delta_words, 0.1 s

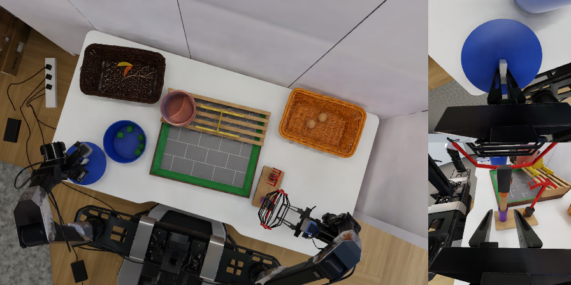R 247 1291 -202, -87 25 43, 45 1 90, 46. L -489 1352 -33, 12 98 14, 75 0 -66, 12. Camera 1415, 0 100 4, 100 0 0

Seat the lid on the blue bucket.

R right 0 open 1 L right 24 up 13 near 36 tipaway 0 close 12
